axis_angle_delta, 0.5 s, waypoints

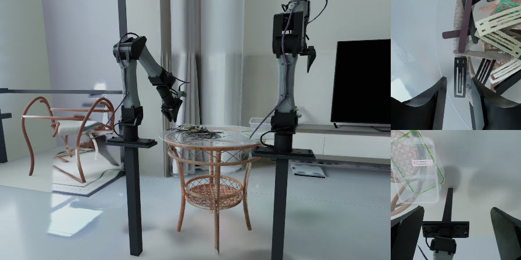R 271 -353 305, 47 -1 -88, 0 -100 2, 87. L 338 251 56, 54 -21 -82, -40 -92 -3, 31. Camera -959 -281 252, 94 29 -18, 30 -95 0

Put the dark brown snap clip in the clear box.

right position: 0.0 0.0 0.0
left position: -0.1 0.0 -0.2; rotation: -0.33 -0.90 -0.27 1.8; gripper: 3.2
